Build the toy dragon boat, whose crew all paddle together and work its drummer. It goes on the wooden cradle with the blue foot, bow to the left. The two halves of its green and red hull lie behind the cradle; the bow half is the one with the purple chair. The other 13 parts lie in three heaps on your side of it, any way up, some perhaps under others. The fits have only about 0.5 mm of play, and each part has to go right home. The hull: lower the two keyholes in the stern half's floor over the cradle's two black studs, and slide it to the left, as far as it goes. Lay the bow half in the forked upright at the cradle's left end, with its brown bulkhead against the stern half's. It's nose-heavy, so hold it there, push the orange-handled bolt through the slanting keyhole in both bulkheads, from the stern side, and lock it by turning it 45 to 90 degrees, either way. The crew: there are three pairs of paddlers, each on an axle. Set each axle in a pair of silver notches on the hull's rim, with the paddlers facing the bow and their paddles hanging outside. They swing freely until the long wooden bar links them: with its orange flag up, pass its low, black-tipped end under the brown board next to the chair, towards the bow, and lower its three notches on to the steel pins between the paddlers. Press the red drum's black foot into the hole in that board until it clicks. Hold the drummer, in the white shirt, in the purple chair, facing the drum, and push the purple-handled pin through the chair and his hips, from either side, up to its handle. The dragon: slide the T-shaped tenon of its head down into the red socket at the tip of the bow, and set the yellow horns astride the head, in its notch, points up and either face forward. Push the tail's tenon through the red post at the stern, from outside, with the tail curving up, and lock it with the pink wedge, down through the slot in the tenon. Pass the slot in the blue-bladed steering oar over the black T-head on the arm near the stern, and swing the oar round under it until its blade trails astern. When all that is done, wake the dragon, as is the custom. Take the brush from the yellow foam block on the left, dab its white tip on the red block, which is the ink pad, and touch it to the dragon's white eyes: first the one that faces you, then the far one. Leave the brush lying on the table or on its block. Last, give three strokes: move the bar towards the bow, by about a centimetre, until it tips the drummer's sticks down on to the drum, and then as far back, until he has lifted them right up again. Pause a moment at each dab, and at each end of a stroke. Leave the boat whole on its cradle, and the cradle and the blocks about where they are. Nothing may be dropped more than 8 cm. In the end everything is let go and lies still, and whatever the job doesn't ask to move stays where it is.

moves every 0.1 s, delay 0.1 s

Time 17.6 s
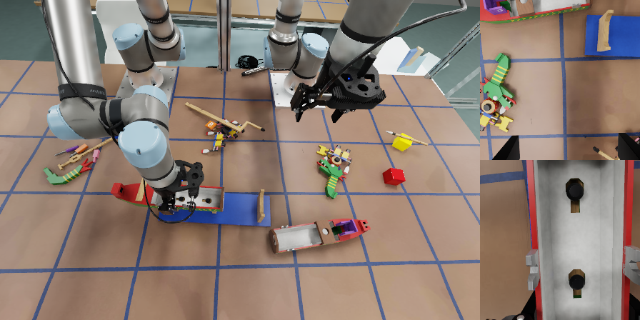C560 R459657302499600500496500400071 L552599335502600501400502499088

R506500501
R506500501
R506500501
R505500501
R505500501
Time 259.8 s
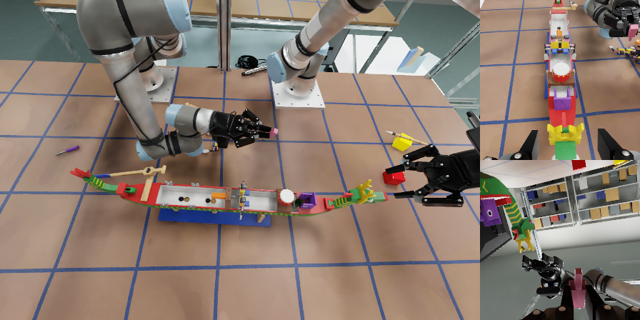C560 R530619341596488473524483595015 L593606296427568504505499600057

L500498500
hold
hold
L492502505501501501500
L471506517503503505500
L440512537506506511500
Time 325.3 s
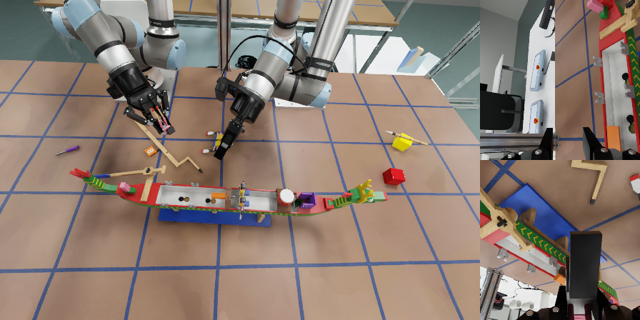C560 R453620340552569449563510577024 L488613315450542424503589546029

L448503541459533479500
L448503551454534478500
L450504558451533478500
L455504562451530479500
L462505561454526482500
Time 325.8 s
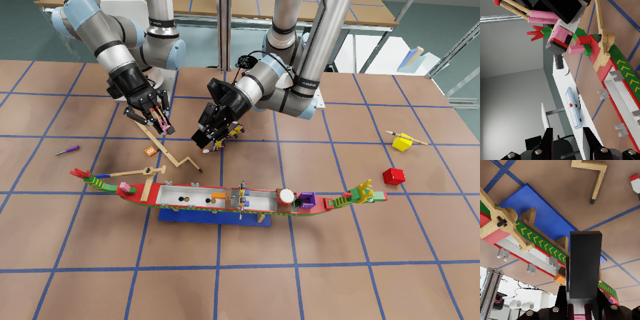C560 R453620340552569449563510577024 L474614327433523429529596503029

L470505555460521485500
L479504543470515489500
L487504528480510493500
L492503516489506496500
L496502508495503498500
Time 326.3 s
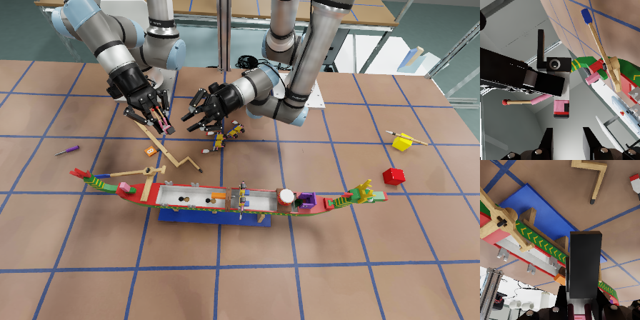C560 R453620340552569449563510577024 L465614342421508439539583460029

L498502504
L499502501
L500502500
hold
hold
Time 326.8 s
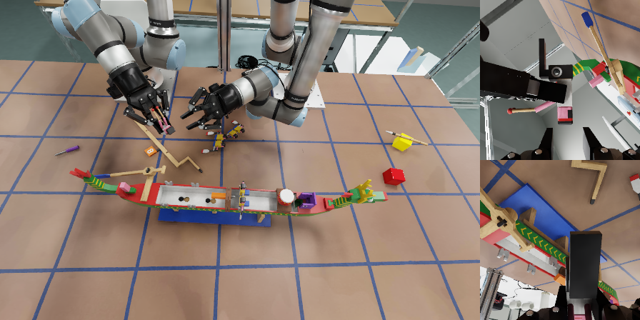C560 R453620340552569449563510577024 L465615343420507440539582458029

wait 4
L496500497
L493500495
L490500494500499499500
L488500494
L488500494
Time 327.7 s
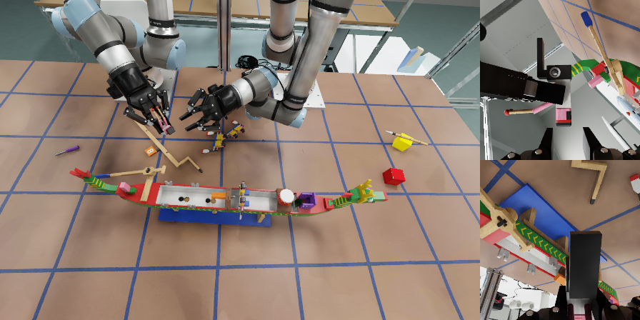C560 R453620340552569449563510577024 L464615342421508440540582458029

L488500494501499500500
L489500494
L490500495
L491500495
L491500496
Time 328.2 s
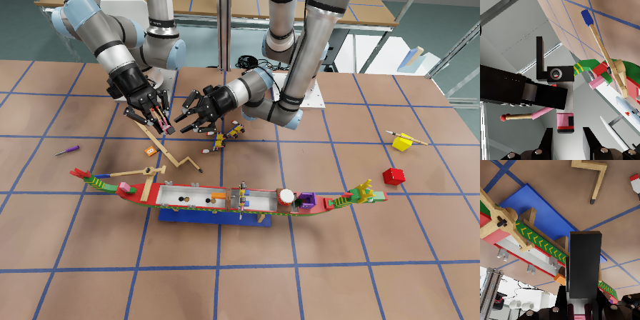C560 R453620340552569449563510577024 L460615340421508439540582459029

L493500497
L494500497
L495500498
L495500498
L495500498
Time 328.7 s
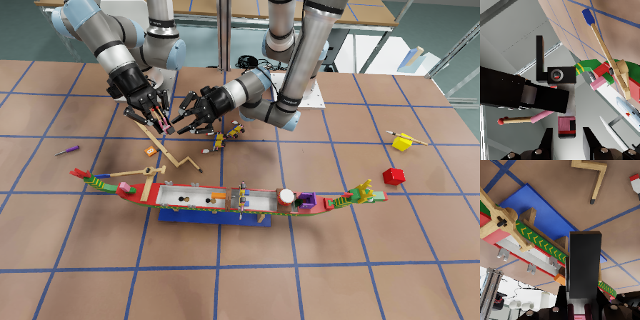C560 R453620340552569449563510577024 L459615339421508439540582459029

L495500498
L495500498
L496500498
L496500498
L496500498
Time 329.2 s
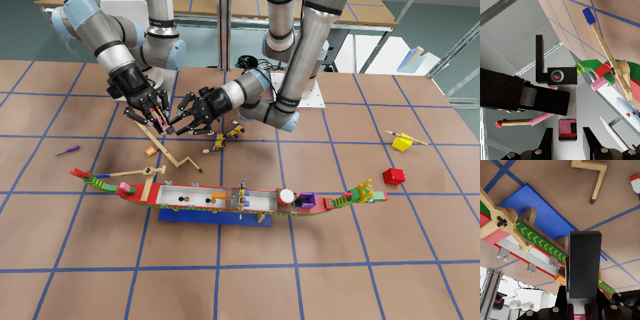C560 R453620340552569449563510577024 L457615338421508439540582459029

L496500498
L496500498
L496500498
L496500498
L496500498
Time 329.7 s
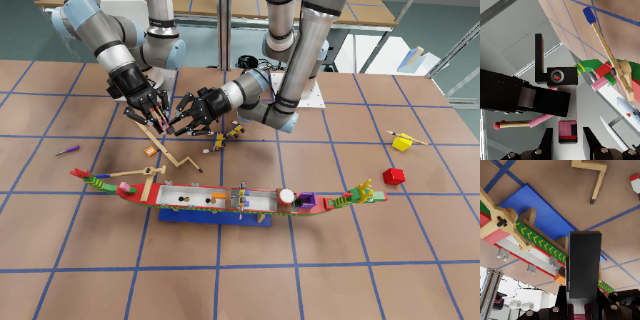C560 R453620340552569449563510577024 L457615337421508439540582459029

L496500499
L497500499
L498500500
L498500500500500500470
L499500500500500500470
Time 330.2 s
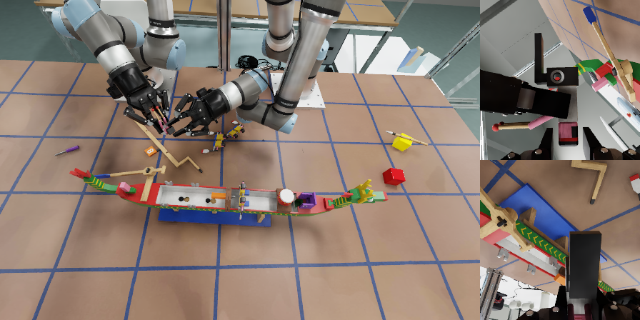C560 R453620340552569449563510577024 L456615337421508439540582459029

L499500500500500500470
hold
L500500500500500500481
L500500501500500500482
L500500501500500500482
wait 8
R500500499500500500524
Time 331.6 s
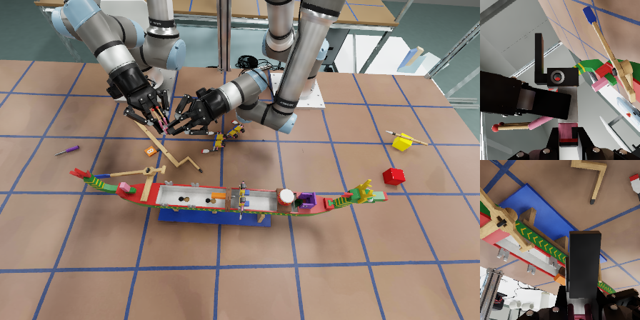C560 R453620340552569449563510577024 L456615337421508439540582459018

R500500499500500500524
R500500499499500500524
R500500499499500500524
R499500500500500500522
R499501500500500500505
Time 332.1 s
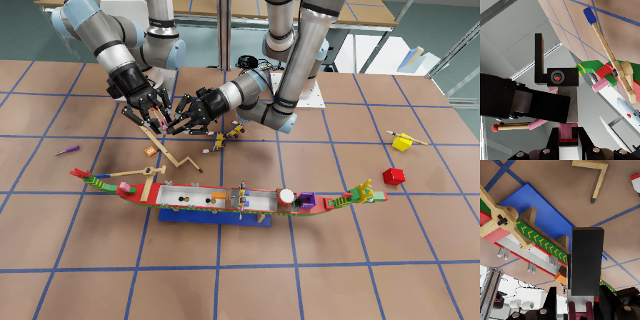C560 R453619340552568449563510577048 L456616337421508439540582459018

R499502501
R499502501
hold
hold
hold
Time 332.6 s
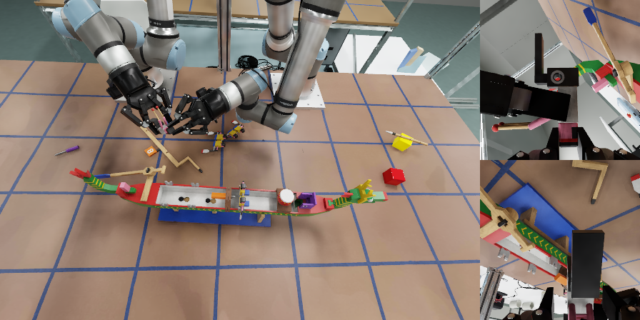C560 R452620340552568449563510577048 L456616337421508439540582459018

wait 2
R499497501
R498496502
R495492505
R492488507
R490485510
R488484511
